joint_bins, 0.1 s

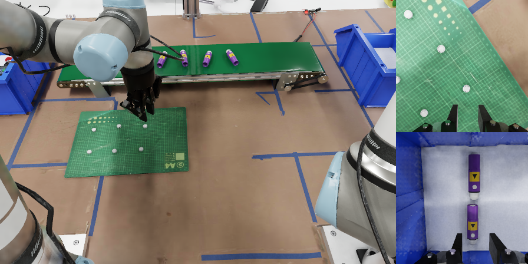R joints 53 -68 99 -121 -90 -125, 553 -627 101, 0 -1 -100, 100 -3 0, 33. L joints -104 -101 -123 -46 90 -69, 418 131 63, 0 0 -100, 82 -57 0, 26. Camera -131 18 631, 65 -2 -76, -5 -100 -1

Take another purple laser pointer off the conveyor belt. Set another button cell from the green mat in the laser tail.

133 124 126 134 128 121 93 128 128 128 128 128 128 75
